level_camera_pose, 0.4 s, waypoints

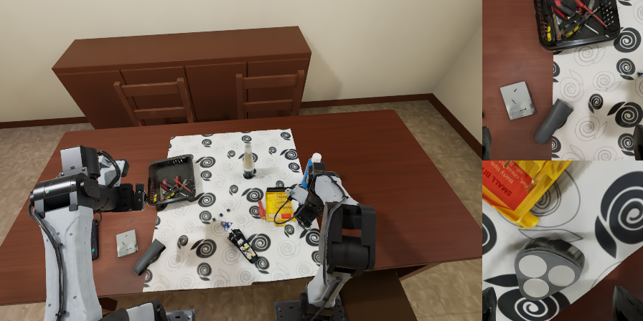R 225 828 380, 0 100 -2, 72 1 70, 78. L -335 568 319, -4 90 44, 100 0 8, 97. Camera 876, -2 78 62, 100 3 0
R556707345500600498572501570078 L416642330496590544600500508097

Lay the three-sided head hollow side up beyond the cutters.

R555709344500600498571501570079 L416642330496590544600500508098
